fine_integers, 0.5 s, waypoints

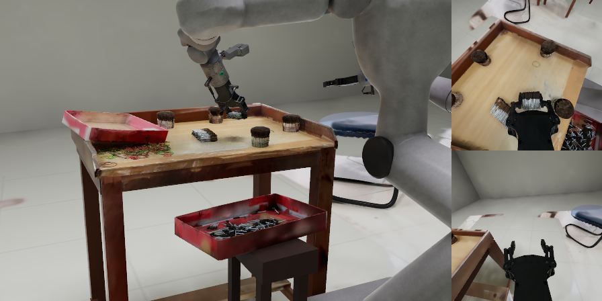R 569 -208 120, 95 17 -25, 17 -99 -4, 70. L 390 270 81, 34 -53 -77, -84 -54 0, 45. Camera -901 875 348, 88 -39 -26, -40 -91 0
56896,-20819,12005,-23770,-1694,-18390,7040,38951,26953,8066,23579,-12960,8416,4512

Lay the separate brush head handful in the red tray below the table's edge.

56896,-20819,12005,-23770,-1694,-18390,7040,20770,34320,7462,23240,-13691,8040,0
